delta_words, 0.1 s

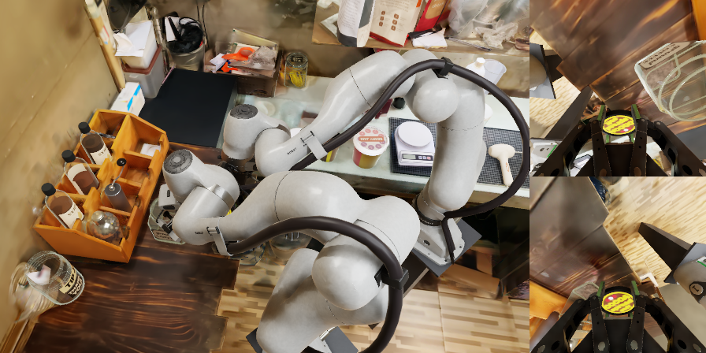R -104 1044 639, -16 97 -20, 75 -1 -66, 51. L -172 1031 560, 6 100 8, -76 -1 65, 50. Camera 1253, 0 82 58, 100 0 0

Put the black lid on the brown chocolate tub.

R right 14 up 2 away 49 tipnear 1 cw 4 tipleft 2 close 1 L right 18 down 3 away 66 cw 4 tipright 1 open 1
